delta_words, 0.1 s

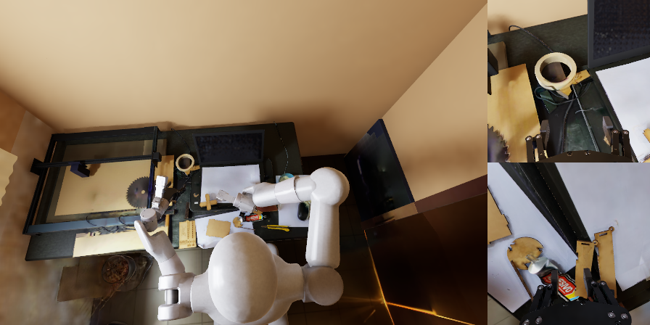R -6 1194 267, -3 99 12, 39 -10 92, 33. L -349 1120 372, 18 58 79, 98 -4 -20, 71. Camera 1268, -1 91 41, 100 1 0

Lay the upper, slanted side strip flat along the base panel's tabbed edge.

R right 18 down 4 near 5 tipaway 8 cw 2 open 1
